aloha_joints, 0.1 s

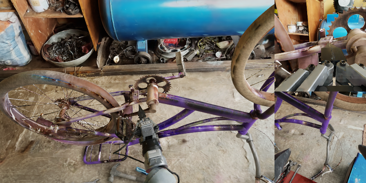R joints -134 28 105 114 63 -33 -34, 423 -435 546, 75 34 -56, 42 -91 2, 101. L joints 48 -79 8 -102 -10 10 -57, 615 128 538, 94 30 14, 30 -95 3, 0. Camera 10 -1 1330, 65 14 -75, 9 -99 -11
[0.846, -1.387, 0.143, -1.777, -0.176, 0.180, -1.003, 0.00, -2.332, 0.485, 1.833, 1.997, 1.108, -0.581, -0.600, 1.00]

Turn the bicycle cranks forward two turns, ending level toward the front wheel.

[0.863, -1.387, 0.142, -1.773, -0.175, 0.185, -1.015, 0.00, -2.332, 0.485, 1.833, 1.997, 1.108, -0.581, -0.600, 1.00]
